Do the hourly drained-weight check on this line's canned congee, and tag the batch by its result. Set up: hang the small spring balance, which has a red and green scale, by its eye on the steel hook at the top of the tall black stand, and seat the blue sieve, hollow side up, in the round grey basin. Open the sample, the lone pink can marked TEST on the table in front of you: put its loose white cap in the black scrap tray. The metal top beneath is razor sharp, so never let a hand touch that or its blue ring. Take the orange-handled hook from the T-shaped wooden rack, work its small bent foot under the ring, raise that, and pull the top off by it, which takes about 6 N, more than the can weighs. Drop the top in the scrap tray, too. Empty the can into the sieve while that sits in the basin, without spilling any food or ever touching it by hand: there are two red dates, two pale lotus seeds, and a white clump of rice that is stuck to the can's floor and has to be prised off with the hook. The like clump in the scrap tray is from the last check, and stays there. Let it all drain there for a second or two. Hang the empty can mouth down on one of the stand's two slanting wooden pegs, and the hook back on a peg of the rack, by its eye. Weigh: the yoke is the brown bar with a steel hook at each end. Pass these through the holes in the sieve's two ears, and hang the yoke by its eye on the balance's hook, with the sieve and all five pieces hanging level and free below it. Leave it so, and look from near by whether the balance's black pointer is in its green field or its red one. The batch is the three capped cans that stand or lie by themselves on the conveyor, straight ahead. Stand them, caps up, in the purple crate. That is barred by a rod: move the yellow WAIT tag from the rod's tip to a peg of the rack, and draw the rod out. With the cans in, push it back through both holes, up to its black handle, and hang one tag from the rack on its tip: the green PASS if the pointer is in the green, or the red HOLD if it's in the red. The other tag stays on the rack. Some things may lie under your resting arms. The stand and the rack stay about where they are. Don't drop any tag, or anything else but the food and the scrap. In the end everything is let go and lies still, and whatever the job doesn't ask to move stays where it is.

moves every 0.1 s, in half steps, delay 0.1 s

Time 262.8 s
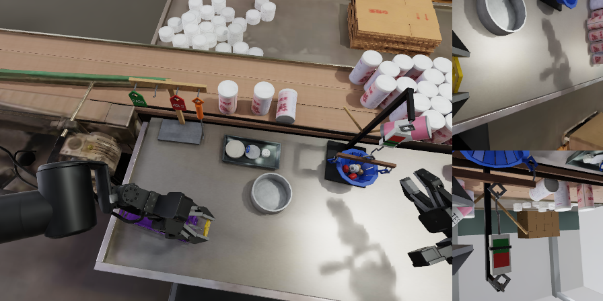C564 R609644300462507592506401510043e634572199 L489653272572567484479499402040e378585246

R389524470468490521500 L474452561500454498490
R374526467464488524500 L464462581502446498490
R368526467465486526500 L454476592500442500490
R367522469465486528500 L453482596500444500490
R367522469465488528500 L450490603498444500490
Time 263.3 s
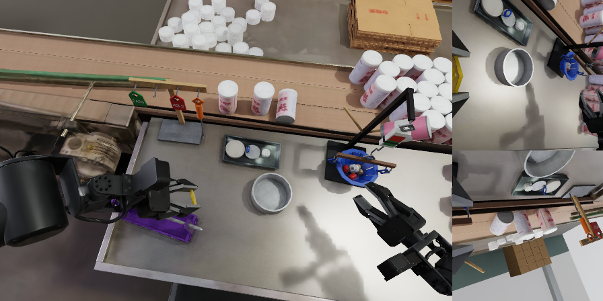C564 R581651292451525584522411539043e634572199 L481645290573567515523498403040e374584236

R367520469465488526500 L446492603498444500490
R367520469465488528500 L446494603500444502490
R367518471465488528500 L448494603498444502490
R367518473465490528505 L450496603498444500490
R368514475465490528505 L449494605500444500490
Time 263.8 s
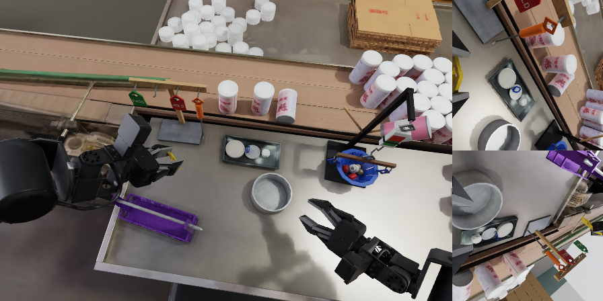C564 R544659283434539564535440572045e630594194 L466644319552568552573496432040e375582240

R367514473465490530500 L448496601498444500490
R366516473465490530500e435636483 L450496601498444500490
R365518472465488528500e423630492 L456498591500450500490
R367516473465490528500 L462500580498456500490e520512545
R385514478469490525500 L472502559498468498490e518514535
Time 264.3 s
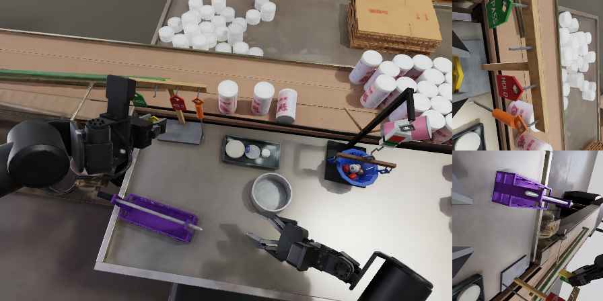C564 R510666274419540543537477590048e616624192 L453642344521569569597496474040e379581250

R397514479474490520500 L483502545500476498490
R419514485479494515500 L488504521500488500490
R432510486483494514500 L499502506
R464504493491496508500
R488500501
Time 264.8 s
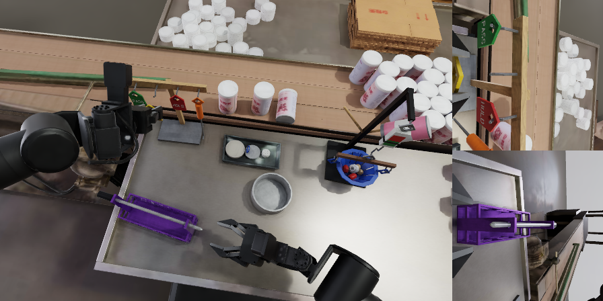C564 R492668270412536531533498594048e604637195 L451642349515569571599495484040e381583255

hold
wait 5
L505494522
L506490538
L509488531
L507492525
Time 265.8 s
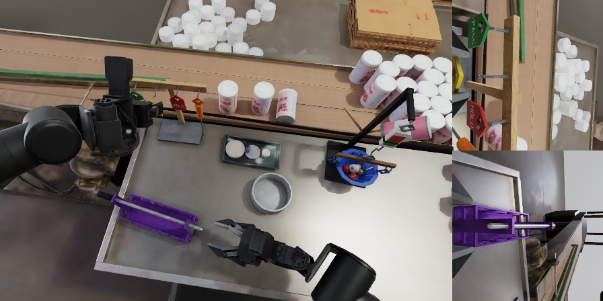C564 R491668270412535531532499595048e603638195 L451642354515569571599495484040e383583258

L509496525
L509494525
L505496513
L506500509
L506504509
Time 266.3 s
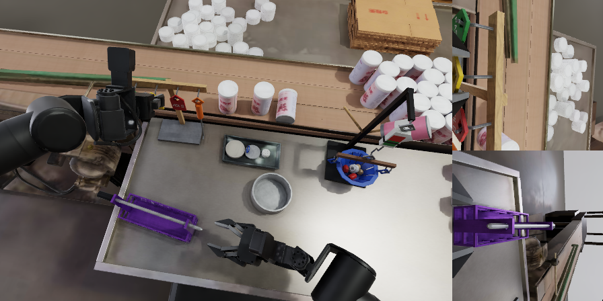C564 R491668270412535531532499595048e603638195 L452641358515569571599495484040e385582261

L505504505
L503508505
L506510507
L505510505
L504510501
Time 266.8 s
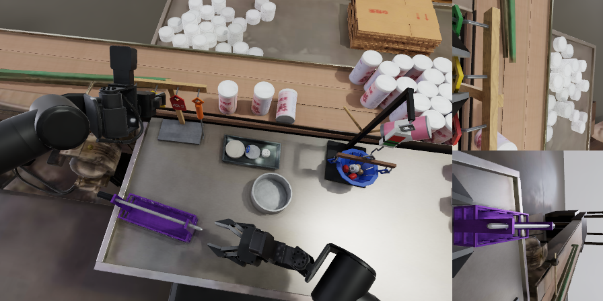C564 R491668270412535531532499595048e603638195 L452643360515569571599495484040e386583262

L502510500
L504508499498500500514
L504504499498500500508
L504502499498500500506
hold
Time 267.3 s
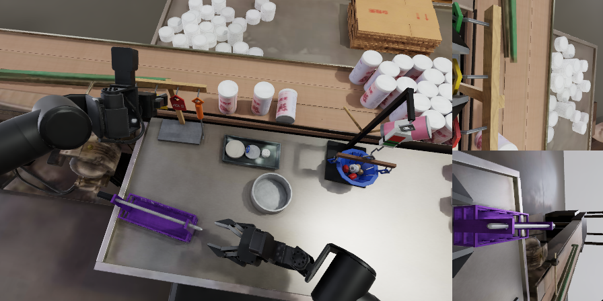C564 R491668270412535531532499595048e603638195 L452644361514569571599495485047e387583263

L504502499
L504500499
L504500499
L504500499
L504500499
L504500499
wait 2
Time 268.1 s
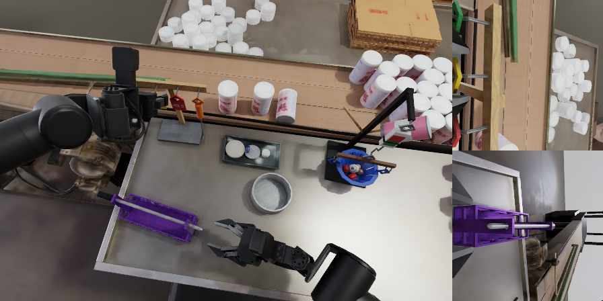C564 R491668270412535531532499595048e601639196 L452644361515570570599495485047e386582262

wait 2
R481510506 L496482482
R464518514 L493460467
R447524520498502500494 L489448457500506502500
R439528523498502500494 L486448454501512504500
R445522518498500500494 L477474448496528511500
R456518515 L472498445492540518500
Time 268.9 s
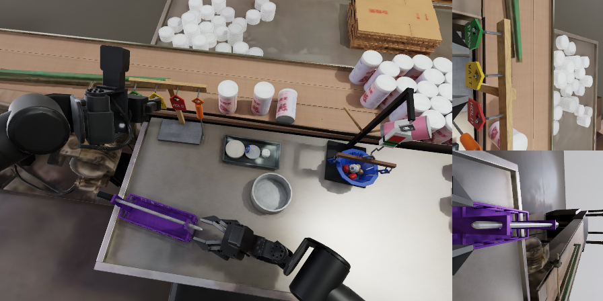C564 R480674274412536531533500594043e593644200 L450636350518572567597498476047e382580256

R466514513 L462512445489546523500
R470512513 L461512443489550523500
R483508508 L459512441489550525500
R495502503 L461514441489550525500
R500500500502500500460 L462516439489550525500
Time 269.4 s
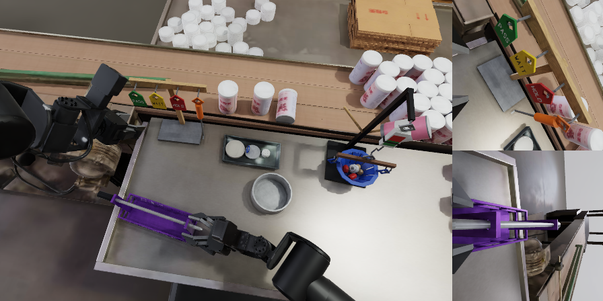C564 R473677277412536531533500594041e586648204 L440641333528585545572513432047e377579246

R500498500502500500460 L462516437489550525500
R500500500500500500472 L465520434489552525500
R500500502500500500477 L465524434487552525500
R502500502500500500477 L467526429485552524500
R502500500500500500477 L465528430485552524500
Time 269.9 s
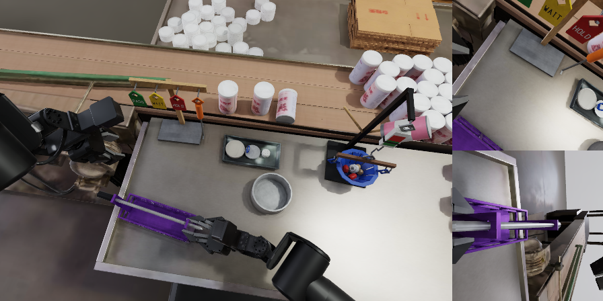C564 R473677277412536531533499594024e586648204 L430645317523595523527516405047e374581237

L461530431485552526495
L460530429485552526495
L463528432487548523500
L464524438486544521500e496482470
L471518451489536517500e498480480
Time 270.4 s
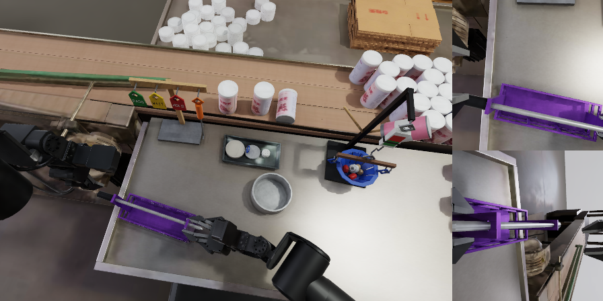C564 R473677277412536531533499594024e586648204 L421652300508600504479506402043e373582228

L474514463491528514500
L485508479495514507500
L494502493
hold
hold
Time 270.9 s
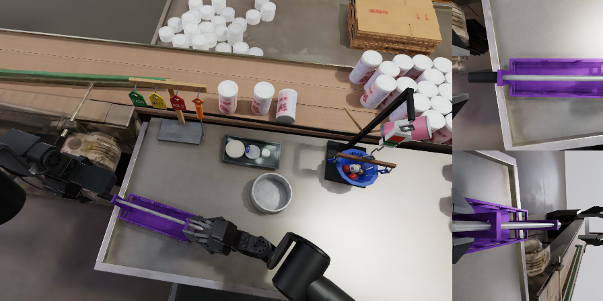C564 R473677277412536531533499594024e586648204 L417653296502600500467501406043e372580225

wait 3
L507520494500498502500
L514538489
L515556485
L510562490
L503554493
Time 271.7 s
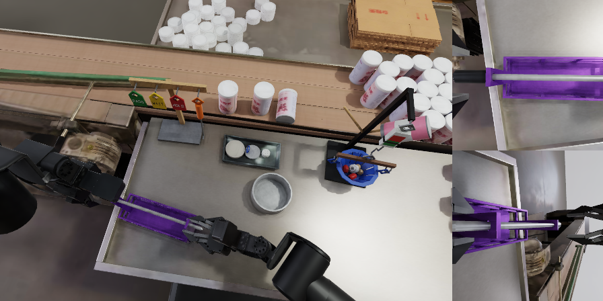C564 R473677277412536531533499594024e587648204 L419661295501600502468502405043e373580226

L501542494
L499524496
L500510498
L498502500498500500460
L500502500498500500460
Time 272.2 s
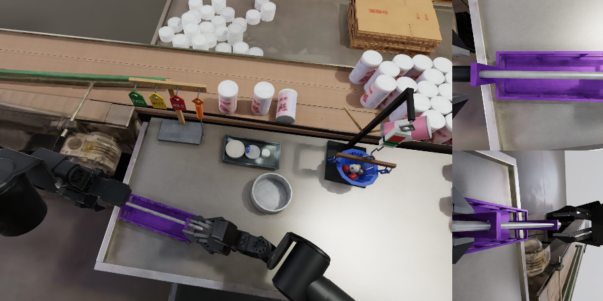C564 R473677277412536531533499594024e587648204 L419667294501600500468501405036e373581229

L502502500500500500470
L502502500500500500482
L500502498498500500482
L500502498498500500482
L481502506
L464502512
L435502520504498499490
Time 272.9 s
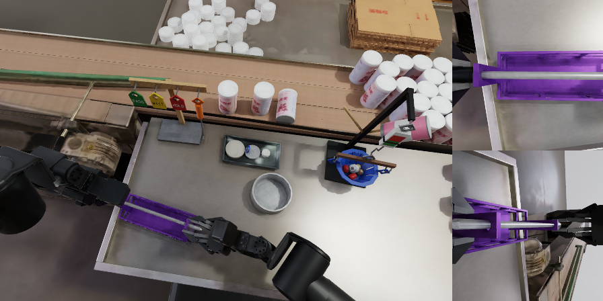C564 R473677277412536531533499594024e587648204 L418668295501600500467500406018e373581228

L418502526508498498490
L406502528510496498490
L406502530510496498490
L406502530510496498490e500484492
L408502530510498498490e500486500
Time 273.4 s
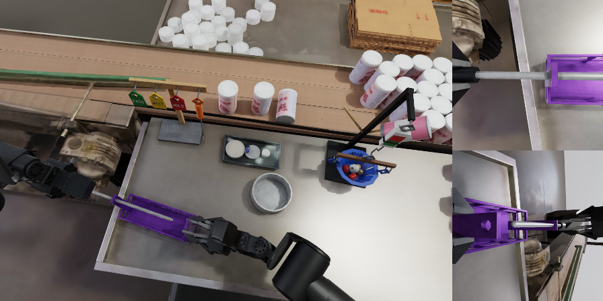C564 R473677277412536531533499595024e587648204 L398668302504600508467509406018e372579223

L406502528508498498490
L406502528510496498490
L408502530510498498490
L412502529510498498490
L410502529510498498490
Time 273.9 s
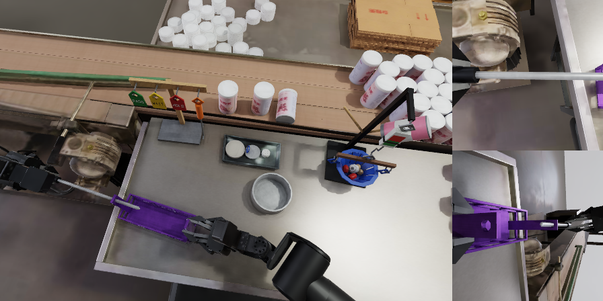C564 R473677277412536531533499594024e587648204 L373668310507598518468520407018e373579226

L410502529510498498490
L422504527508498498490
L433504522506498499490
L462502512
L487500505
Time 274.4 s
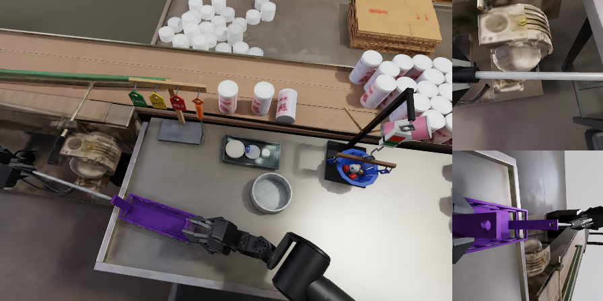C564 R473677277412536531533499594024e587648204 L357669316509597524469526409018e374582233

hold
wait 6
R498500500500500500521 L482490492498502500490
R498500500500500500521 L463480481497504503490
R500500500500500500518 L466470483497504505490
R498496498500500502505 L483468487497506503490
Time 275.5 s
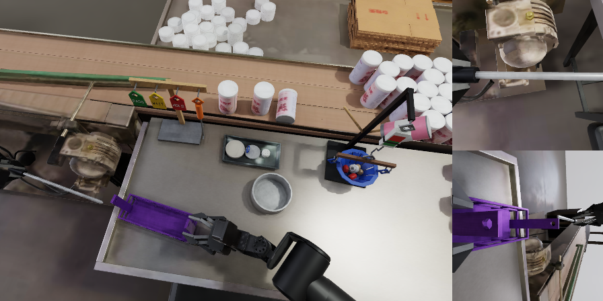C564 R474677277412536531533499594043e588647203 L352666313508597521466523409018e374582234

R522486489 L526466498497508503490
R547478480 L562466505495510505490
R558466486496504501500 L608466518497514503490
R556454496494508501500 L625466522497512503490
R532440536490518502507 L634470525497512503490
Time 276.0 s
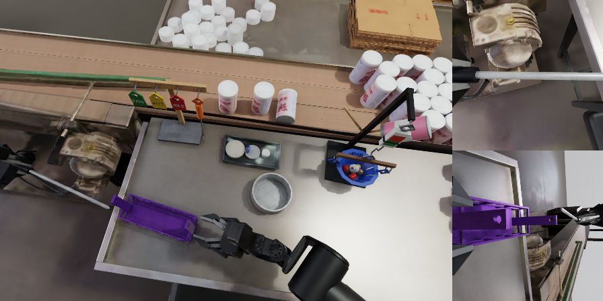C564 R483672276413536533536501593043e592645201 L366659314506599516459517410018e373580230

R509434570484526501507 L634470525497512503490
R501418600480536504510 L634472525495512503490
R509414619480544502507e385540555 L636472526494514501490
R539434625478546503509e385530555 L636474526496514501490
R561454622477546507507 L634476527497512503490
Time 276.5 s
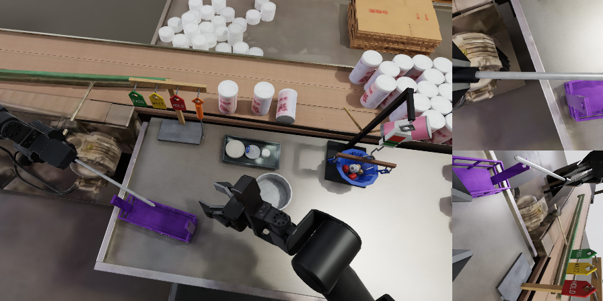C564 R490656300429546553566518573056e577650209 L402652320504600508449509414018e375581238

R588486616476546503508 L636490526495512503490
R596500606477544505506 L636502526495514503490
R605512600478542503507e467490556 L617540520495514505490
R606516594478540503505e491484561 L599570516495512503490e543558568
R612520595478540503506 L562610503493508504490e539566547
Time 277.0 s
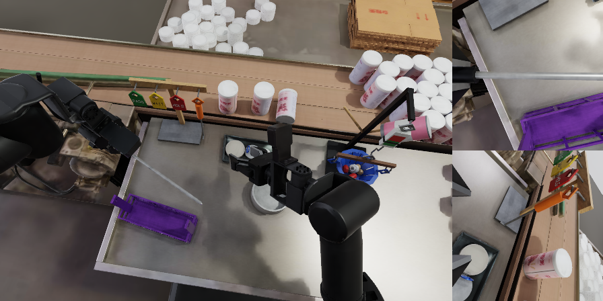C564 R513658325450558565587530540066e562650222 L431656326501600504441504419018e382587254

R610520593478540503500 L537630500494504501490
R610520593478540503507 L515630495495504503490
R608518594480538502505 L513622493494504501490
R598518587482536502506 L505602495
R587516580482532504500 L501586494
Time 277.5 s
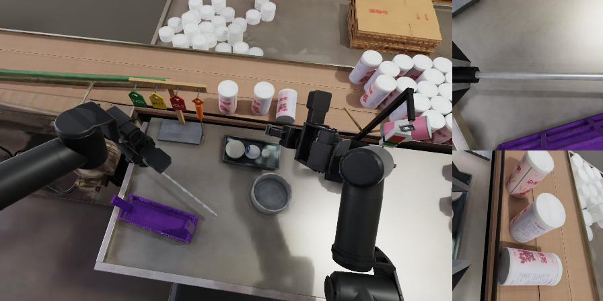C564 R542665348475571566594534500075e565642239 L439685327500600501438501422018e390600263

R562510560486524503500 L497560497
R546504545490518502500 L499546494
R519502523497508503500e518482519 L498524498
R502498510e515494505 L499510496
L499506496498502502522
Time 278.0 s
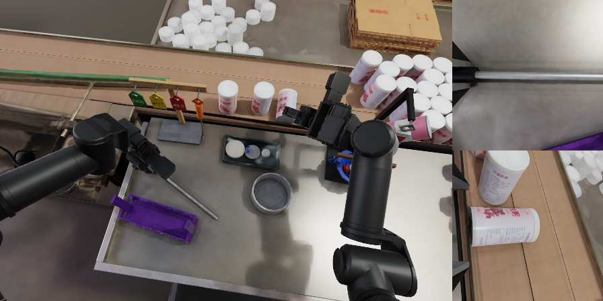C564 R556667359484577562592534481077e568635250 L439696327500600500438500422018e393605264

R494500499 L499506496500502502522
R496498501 L499504496500500500519
R496498501 L497502497500500500505
R496498501 L495504497
R496498501 L497504497
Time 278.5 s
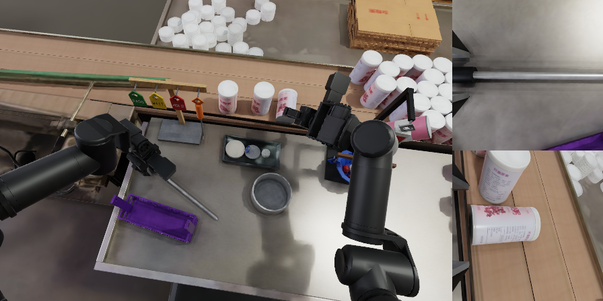C564 R556667359484577562592534481077e569635250 L440697327499600501437500422039e394605264

R496498501 L497502497
R496498499 L497502497
L496502499
L496502499
L496502499
L495502497
L496502499
L496502499
L496502499
L498502498
L498502498
L498502498
L498502498
L498502498
L498502498
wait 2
R497516513 L498476498
R495530526 L498452498
R495546536498498498500 L504434507
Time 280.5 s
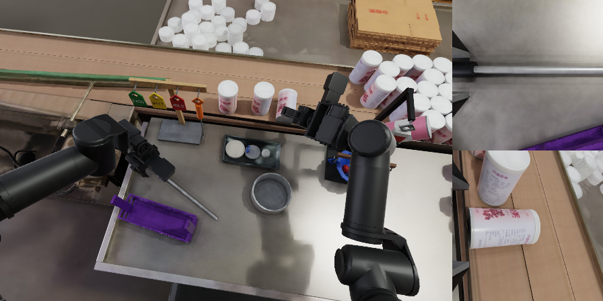C564 R554669361484576563592535481077e569634251 L439695325498600500437499422039e393604264

R497550542e527464531 L506432509
R497550542497498497500e526460533 L506458507
R502550536499496494500 L503484505
R498536529
R499528523
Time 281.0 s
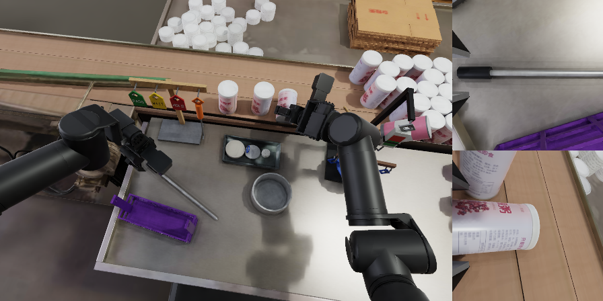C564 R553681371483577562592534483077e572626257 L439685326499600500437499422039e390600263

R497512513500500500460
R501502504500500500460
R502498502500502500460
R502498502500502500460
R502498502500500500460
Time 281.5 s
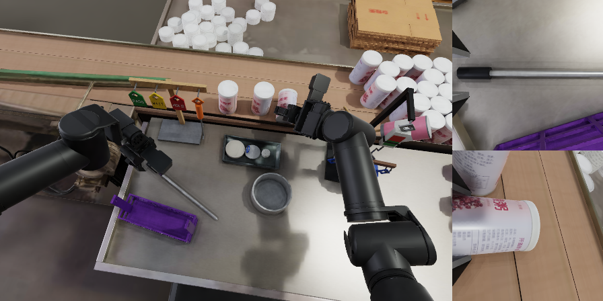C564 R552684373483577561592534483064e571624260 L439685326499600500437500422039e390600263

R502498502500500500460
R501486496
R502474491
R501468494e527504490
R501482496e527498494
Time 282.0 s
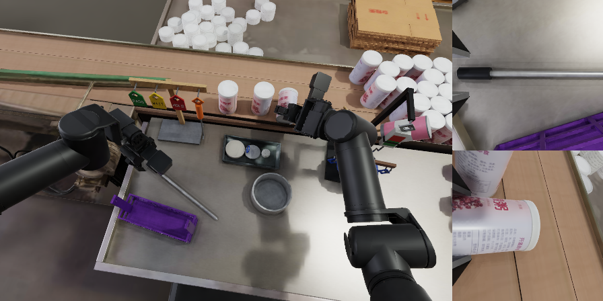C564 R552680372483577561592534482063e572625259 L439685326499600500437500422039e390600263

R505492493
R503488495
R503484497
R504480501
R504482501e520494498
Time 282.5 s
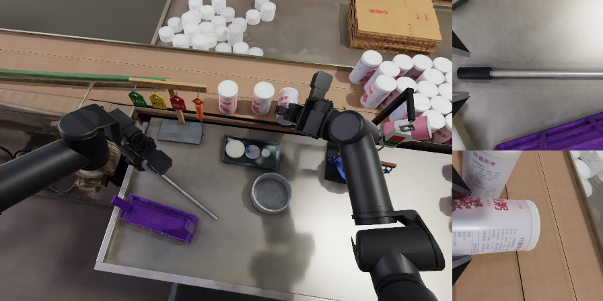C564 R551678369483578561593533483063e576625257 L439685326499600500437500422039e390600263

R504482501e522494497
R508482500
R503482503
R501490504
R505494505
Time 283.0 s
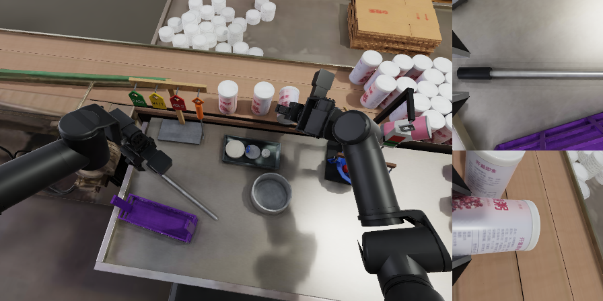C564 R551676369483578561593534483063e578625257 L439685326499600500437500422039e390600263

R505494505
R505492505
R505492505
R505492505
R505492505
R505492505
R503492505
R501494504
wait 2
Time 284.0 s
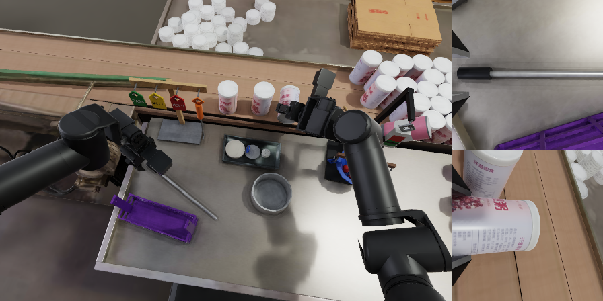C564 R552675369483577561593534483063e579626255 L439685326499600500437500422039e390600262

hold
R498490482506498501490 L509486494496494491500
R496482464511494502490 L518472488490490484500
R494476432517490503490 L526452486489486476508
R489466412523488503490 L535440482487482468508
R466456399531484504490 L541426479483478461511
R445446397540480504490 L546422474481476457507
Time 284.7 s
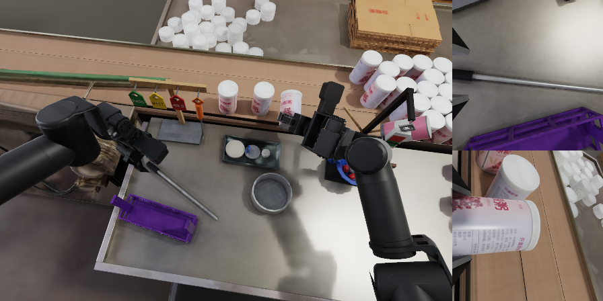C564 R549666356477566571593537496063e586636240 L447674322522597490448503415047e387597260

R424442402544476507490 L545420472481476457510
R416444405544474505490 L547420472480476455507
R409444409542474505490 L547420472478476456511
R406442416542474507490 L545420472479474458508
R405444418544474507490 L545420472479474458511
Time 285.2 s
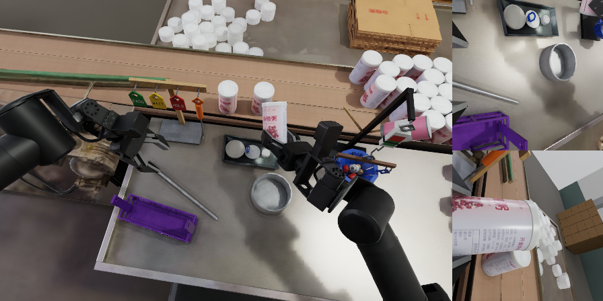C564 R530649334458531585588536531063e593643214 L460651314562576483470503405062e382592253

R402444417544474507490 L545422470478476456507
R400446417544474507490 L545422470478476456510
R403448418546474506490e470516457 L544422468479476458507
R412462425542476507490e464518467 L541430471481478461509
R422476431539478508490 L537440472484482465506
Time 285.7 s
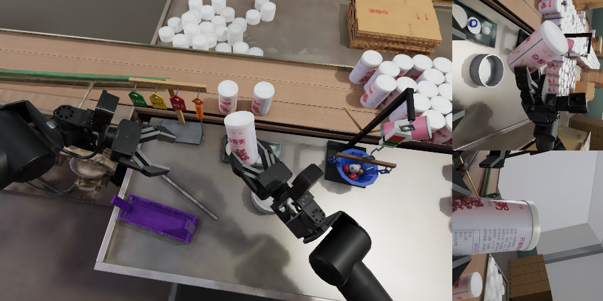C564 R507632314438491578576519563063e590646201 L473629308591541490493491401076e377586244

R442506449534480507490 L528456478486486474506
R460528464530482506490 L523468481488490480500
R475544481521488502490 L512484489494494489500
R483540487517490503490 L503502493
R491524494509494502490 L500504498
